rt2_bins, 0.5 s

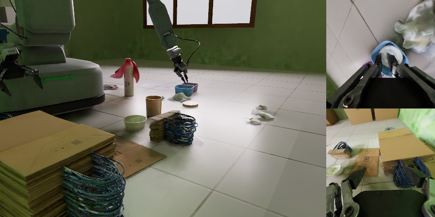R 294 -201 227, 79 14 -59, 15 -99 -3, 101. L 105 812 97, 23 35 -91, -36 -84 -41, 15. Camera 1167 -427 413, -69 66 -29, 69 72 0

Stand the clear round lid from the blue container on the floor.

0 128 128 128 128 128 128 0 119 150 126 136 131 132 215
